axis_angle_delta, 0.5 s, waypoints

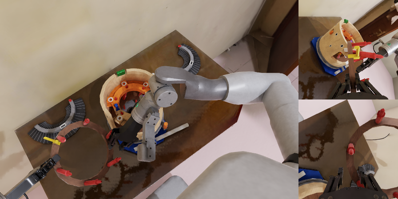R 351 -1 226, 7 68 -73, 47 63 62, 32. L 411 155 297, 25 -92 -31, -49 -40 78, 11. Camera 130 48 901, 37 -31 -88, -65 -76 0

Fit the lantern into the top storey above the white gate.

right position: -0.7 -5.2 8.7; rotation: 0.39 0.80 -0.46 23.9; gripper: 4.2
left position: -0.1 -1.0 1.8; rotation: 0.31 -0.94 -0.11 5.5; gripper: 0.0
